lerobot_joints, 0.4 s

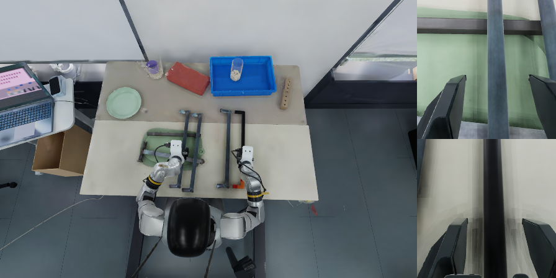R joints -12 -36 -3 -16 50 63 -20, 324 -220 19, 71 -1 -70, -2 -100 -1, 44. L joints -27 25 -16 -21 -85 56 67, 330 90 68, 72 -7 -69, -2 -100 8, 49. Camera 74 -50 1030, 30 1 -95, 5 -100 0
{"right_j1.pos": -11.9, "right_j2.pos": -35.9, "right_j3.pos": -3.4, "right_j4.pos": -15.8, "right_j5.pos": 50.3, "right_j6.pos": 63.2, "right_j7.pos": -20.2, "right_grip.pos": 53, "left_j1.pos": -27.2, "left_j2.pos": 25.4, "left_j3.pos": -16.1, "left_j4.pos": -20.7, "left_j5.pos": -84.8, "left_j6.pos": 55.7, "left_j7.pos": 66.6, "left_grip.pos": 60}

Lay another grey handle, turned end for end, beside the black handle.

{"right_j1.pos": -8.0, "right_j2.pos": -40.0, "right_j3.pos": -3.3, "right_j4.pos": -20.3, "right_j5.pos": 49.0, "right_j6.pos": 59.8, "right_j7.pos": -15.3, "right_grip.pos": 55, "left_j1.pos": -26.0, "left_j2.pos": 24.7, "left_j3.pos": -18.8, "left_j4.pos": -14.1, "left_j5.pos": -81.6, "left_j6.pos": 55.0, "left_j7.pos": 60.7, "left_grip.pos": 11}
